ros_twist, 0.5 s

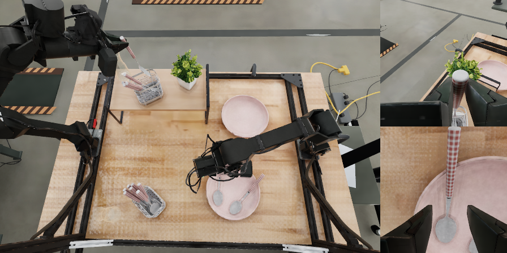R -116 -86 94, -1 0 -100, -4 -100 0, 33. L 164 211 445, 49 -74 -46, -83 -55 1, 11. Camera -271 9 910, 38 3 -92, 2 -100 -2

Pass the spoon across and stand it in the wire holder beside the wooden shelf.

right_twist: {linear: {x: -0.003, y: 0.000, z: -0.005}, angular: {x: -0.02, y: -0.02, z: -0.06}}
right_gripper: {position: 0.034}
left_twist: {linear: {x: 0.007, y: -0.011, z: -0.023}, angular: {x: 0.06, y: 0.03, z: 0.00}}
left_gripper: {position: 0.000}
